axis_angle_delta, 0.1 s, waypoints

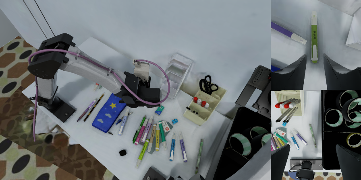R 281 -354 318, 49 -1 -87, 1 -100 1, 87. L 293 6 59, 78 27 -56, 38 -92 9, 31. Camera -36 -187 717, 40 28 -87, 58 -82 0

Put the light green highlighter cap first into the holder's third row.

left position: 0.0 -0.1 -0.1; rotation: -0.39 0.92 0.00 0.6; gripper: 3.0
